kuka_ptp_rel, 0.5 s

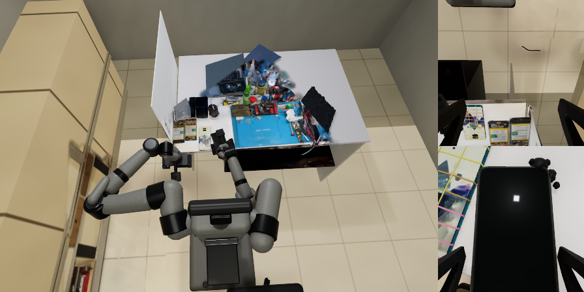R joints 8 -4 -19 -103 -6 59 2, 517 -33 17, 62 16 -77, 25 -97 0, 89. L joints -17 82 -15 -143 -20 -47 -86, 309 188 216, 1 3 -100, -1 100 3, 89. Camera -158 4 1315, 46 -2 -89, -6 -100 -1

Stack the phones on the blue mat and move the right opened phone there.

R: PTP_REL {A1 0.98, A2 -1.81, A3 0.86, A4 0.12, A5 -4.52, A6 0.02, A7 -3.07}
R: GRIP(47.9)
